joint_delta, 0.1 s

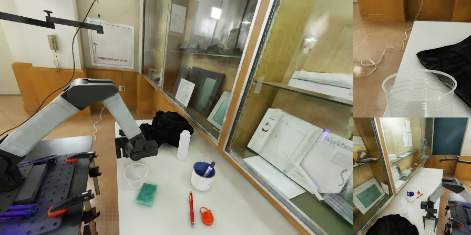R joints 4 139 75 -31 -72 -95, 359 174 29, -10 94 -31, 99 10 0, 74. Camera 283 -463 527, 43 80 -41, 90 -42 13

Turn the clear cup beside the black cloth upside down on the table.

R500497498505500502501
